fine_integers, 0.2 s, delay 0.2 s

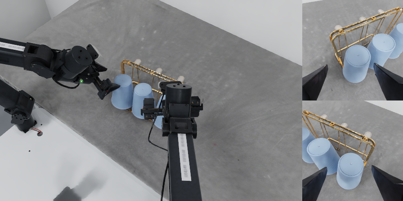R 275 -102 167, 58 50 -64, 65 -76 0, 82. L 240 103 167, 72 -27 -64, -35 -94 1, 81. Camera -170 -358 896, 47 34 -82, 60 -80 1
27458,-10153,16664,-24438,-9017,-11412,8216,23995,10305,16715,26684,-4764,12427,8121

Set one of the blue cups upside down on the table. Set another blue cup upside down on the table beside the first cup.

27647,-9690,16641,-24306,-9338,-11215,8114,23990,9994,16616,26731,-5045,12339,8068
